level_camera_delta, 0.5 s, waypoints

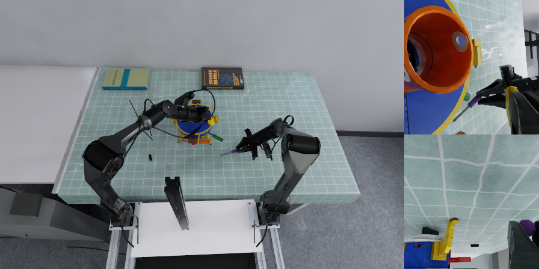R 195 907 474, -65 75 -9, 15 1 -99, 15. L 33 736 536, 73 61 29, 67 -73 -13, 3. Camera 968, 1 85 52, 100 -2 0

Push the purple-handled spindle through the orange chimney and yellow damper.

R492417528530498510485 L407463513512492518497
